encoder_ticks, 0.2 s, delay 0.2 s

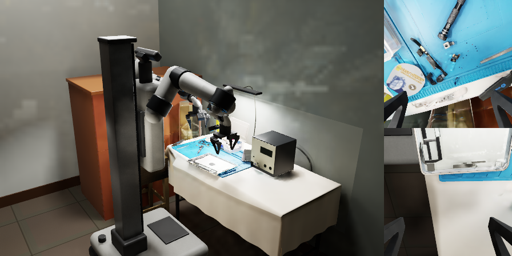R joints -54 73 -74 -141 -7 59 -58, 309 -182 145, 1 -1 -100, 100 0 1, 89. L joints -52 61 -62 -109 -19 14 -68, 436 211 126, 5 -3 -100, -91 40 -6, 89. Camera -731 -1366 832, 54 77 -34, 81 -58 0
1436,2875,1205,446,1967,2717,1391,89,1457,2738,1337,804,1835,2207,1274,89

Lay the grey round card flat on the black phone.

1436,2875,1205,446,1967,2717,1391,89,1486,2632,1416,995,1774,2012,1250,89
